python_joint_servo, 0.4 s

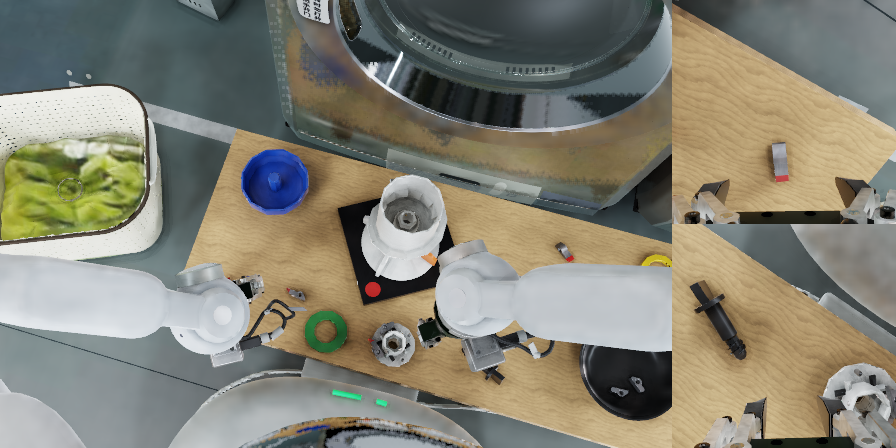R joints 28 63 -102 107 -45 26 -44, 317 -90 203, -1 0 -100, -57 82 0, 37. L joints 7 -31 78 -116 57 23 64, 307 263 173, 30 17 -94, -49 87 0, 80. Camera 105 22 1264, 31 8 -95, 26 -97 0
right.servo_j([0.496, 1.106, -1.781, 1.867, -0.785, 0.449, -0.766])
right.gripper.move(0.037)
left.servo_j([0.127, -0.535, 1.364, -2.031, 1.000, 0.406, 1.121])
left.gripper.move(0.080)

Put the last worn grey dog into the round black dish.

right.servo_j([0.470, 1.224, -1.733, 1.817, -0.773, 0.491, -0.791])
right.gripper.move(0.038)
left.gripper.move(0.081)
